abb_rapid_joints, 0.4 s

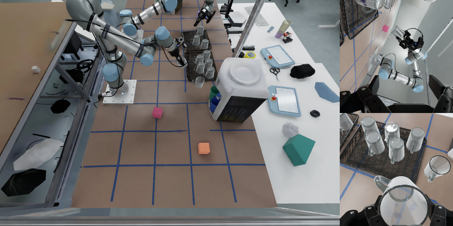R joints 85 -95 130 -152 -77 -24, 507 -226 196, 44 17 -88, 37 -93 0, 73. L joints -74 -157 -24 -178 46 67, 660 229 236, -49 -87 -1, 33 -19 93, 87. Camera 432 -1123 1004, -2 48 -88, 100 0 -2
T_ROB_R: MoveAbsJ [84.6,-95.1,130.1,-151.7,-77.1,-24.1], vmax, fine, tool0;
T_ROB_R: g_MoveTo 73.1;
T_ROB_L: MoveAbsJ [-74.2,-157.3,-23.8,-177.7,45.6,67.5], vmax, fine, tool0;
T_ROB_L: g_MoveTo 87.1;

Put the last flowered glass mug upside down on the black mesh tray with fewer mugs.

T_ROB_R: MoveAbsJ [92.0,-77.4,118.2,-177.8,-67.5,-14.2], vmax, fine, tool0;
T_ROB_R: g_MoveTo 33.3;
T_ROB_L: g_MoveTo 87.6;
